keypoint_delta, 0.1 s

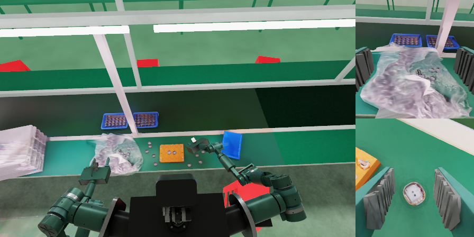R 100 1396 719, -35 76 55, 84 0 54, 38. L -483 1156 478, -3 36 93, 100 -4 5, 80. Camera 1440, 0 82 57, 100 1 0

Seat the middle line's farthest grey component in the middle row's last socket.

R501504501502499503494500499 L500500500496500500504500500
